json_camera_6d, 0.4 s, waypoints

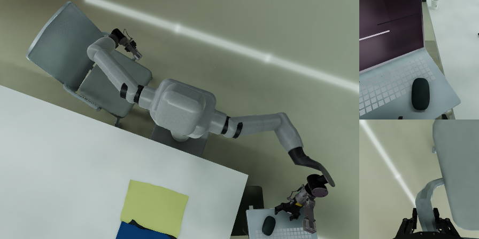R -341 -520 1560, 13 -4 99, -74 66 12, 28. L 512 467 1046, -26 76 59, -93 -36 6, 70. Camera 1367, 0 -17 -99
{"right": {"position": [-0.341, -0.520, 1.560], "rotation": [0.663, 0.747, -0.057, -0.738, 0.664, 0.120], "gripper": 0.028}, "left": {"position": [0.512, 0.467, 1.046], "rotation": [-0.259, 0.538, -0.803, -0.931, -0.360, 0.059], "gripper": 0.070}}

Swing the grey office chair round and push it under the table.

{"right": {"position": [-0.324, -0.463, 1.550], "rotation": [0.522, 0.834, -0.179, -0.833, 0.543, 0.105], "gripper": 0.000}, "left": {"position": [0.512, 0.467, 1.046], "rotation": [-0.260, 0.539, -0.801, -0.931, -0.361, 0.059], "gripper": 0.070}}
